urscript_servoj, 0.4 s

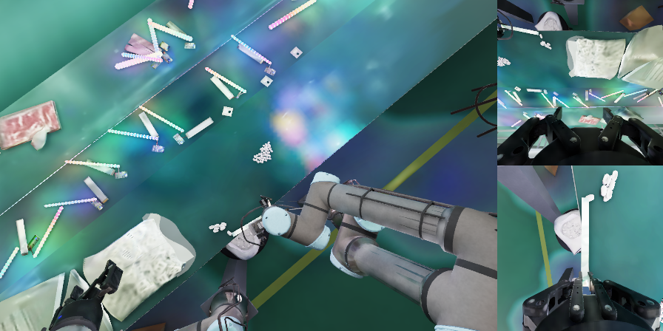R joints 119 -99 148 -139 -91 128, 186 -54 32, -1 -3 -100, 99 -15 0, 15. L joints 71 -126 111 -103 -81 -15, 377 365 436, 49 1 -87, 1 100 1, 88. Camera 295 -32 1059, 9 -7 -99, -63 -77 0
servoj([2.0774, -1.7220, 2.5893, -2.4210, -1.5915, 2.2329]) # right
rq_move(211) # right
servoj([1.2470, -2.2014, 1.9438, -1.7963, -1.4111, -0.2625]) # left
rq_move(0) # left

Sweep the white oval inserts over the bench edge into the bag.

servoj([2.0704, -1.7494, 2.5721, -2.3765, -1.5910, 2.2262]) # right
rq_move(255) # right
